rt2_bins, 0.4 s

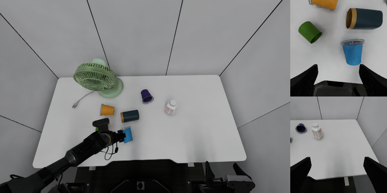R 106 -324 264, 86 -8 -50, -7 -100 3, 100. L 247 131 130, 28 -7 -96, 19 -97 13, 80. Camera 79 -19 885, 47 -2 -88, -1 -100 2

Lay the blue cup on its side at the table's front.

0 128 128 128 128 128 128 0 138 108 113 137 139 141 52
